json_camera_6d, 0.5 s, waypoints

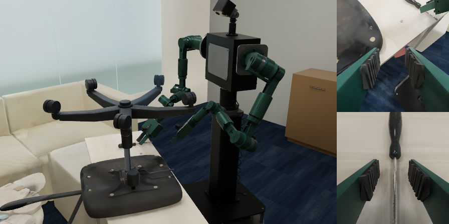R -180 186 2123, -65 76 -3, -40 -32 86, 40. L 33 154 1854, -62 63 46, 33 -32 89, 35. Camera 928, 0 -94 -34
{"right": {"position": [-0.180, 0.186, 2.123], "rotation": [-0.641, -0.571, -0.513, -0.403, -0.319, 0.858], "gripper": 0.040}, "left": {"position": [0.033, 0.154, 1.854], "rotation": [-0.708, -0.706, 0.005, 0.330, -0.324, 0.886], "gripper": 0.035}}

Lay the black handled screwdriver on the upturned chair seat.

{"right": {"position": [-0.180, 0.186, 2.123], "rotation": [-0.641, -0.571, -0.514, -0.403, -0.319, 0.858], "gripper": 0.040}, "left": {"position": [0.056, 0.153, 1.840], "rotation": [-0.710, -0.705, 0.005, 0.328, -0.324, 0.888], "gripper": 0.035}}
